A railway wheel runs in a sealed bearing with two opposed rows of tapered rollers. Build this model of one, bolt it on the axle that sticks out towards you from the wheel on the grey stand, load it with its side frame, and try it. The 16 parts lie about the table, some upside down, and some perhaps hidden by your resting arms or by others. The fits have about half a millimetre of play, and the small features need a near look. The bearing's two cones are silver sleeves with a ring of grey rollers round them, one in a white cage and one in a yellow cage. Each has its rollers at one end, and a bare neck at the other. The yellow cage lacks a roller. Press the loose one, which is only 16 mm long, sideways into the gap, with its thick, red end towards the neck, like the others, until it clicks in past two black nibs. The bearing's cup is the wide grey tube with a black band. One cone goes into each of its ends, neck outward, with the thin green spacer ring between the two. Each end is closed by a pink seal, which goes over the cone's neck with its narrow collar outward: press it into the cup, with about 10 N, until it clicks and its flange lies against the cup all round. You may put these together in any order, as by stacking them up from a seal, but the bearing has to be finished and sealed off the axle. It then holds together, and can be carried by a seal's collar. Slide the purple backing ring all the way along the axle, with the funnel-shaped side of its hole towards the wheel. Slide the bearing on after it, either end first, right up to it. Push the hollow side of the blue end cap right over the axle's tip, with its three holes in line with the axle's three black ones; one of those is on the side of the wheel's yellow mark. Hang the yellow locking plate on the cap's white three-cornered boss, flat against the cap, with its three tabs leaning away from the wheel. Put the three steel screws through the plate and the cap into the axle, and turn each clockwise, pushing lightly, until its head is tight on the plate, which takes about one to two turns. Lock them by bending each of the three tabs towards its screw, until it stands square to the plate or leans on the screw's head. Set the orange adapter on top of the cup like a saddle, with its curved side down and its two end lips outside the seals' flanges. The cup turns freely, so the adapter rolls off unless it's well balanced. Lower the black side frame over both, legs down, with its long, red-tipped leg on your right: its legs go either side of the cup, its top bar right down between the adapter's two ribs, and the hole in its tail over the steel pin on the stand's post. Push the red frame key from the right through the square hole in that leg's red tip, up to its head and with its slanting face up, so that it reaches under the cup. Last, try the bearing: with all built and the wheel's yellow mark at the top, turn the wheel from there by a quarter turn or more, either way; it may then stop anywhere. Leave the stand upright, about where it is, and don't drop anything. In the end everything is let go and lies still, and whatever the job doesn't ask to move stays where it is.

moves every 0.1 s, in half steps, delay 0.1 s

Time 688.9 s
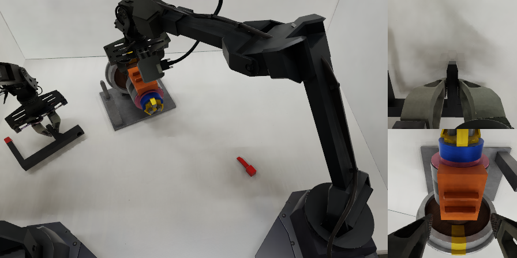C556 R463631387487596523411499454067 L397670361501600496428498431015

L499482508
L499484508
L499488506
L499494504
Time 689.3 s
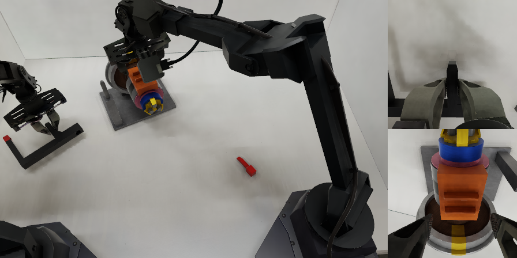C556 R463631387487596523411499454067 L397668361500600498428499430015

hold
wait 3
R505496495
R509486491
R521474479498502500500
